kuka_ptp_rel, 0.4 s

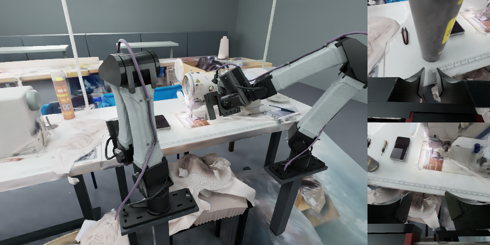R joints 48 68 34 -2 34 21, 275 -69 125, 87 12 -49, 15 -99 2, 86. L joints 20 97 6 70 37 12, 314 263 33, 91 -30 -28, -31 -95 1, 30. Camera -394 322 480, 83 -31 -46, -35 -94 0

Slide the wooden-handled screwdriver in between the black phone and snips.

R: GRIP(87.0)
L: PTP_REL {A1 -3.60, A2 5.78, A3 2.48, A4 5.14, A5 -3.23, A6 -2.18}
L: GRIP(30.4)
